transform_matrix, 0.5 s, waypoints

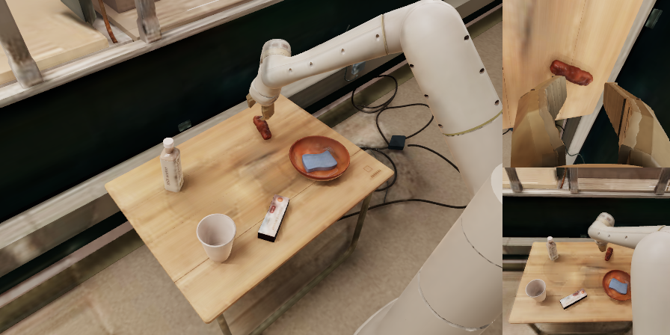R 758 -124 179, 45 -15 -88, 88 27 40, 91. Camera 20 542 952, 52 -45 -73, -65 -76 0
matrix: -0.175 0.877 0.448 0.758 0.951 0.268 -0.153 -0.124 -0.255 0.400 -0.881 0.179; gripper: 0.091

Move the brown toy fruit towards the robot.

matrix: -0.595 0.628 0.501 0.799 0.615 0.758 -0.218 -0.178 -0.517 0.179 -0.837 0.102; gripper: 0.090
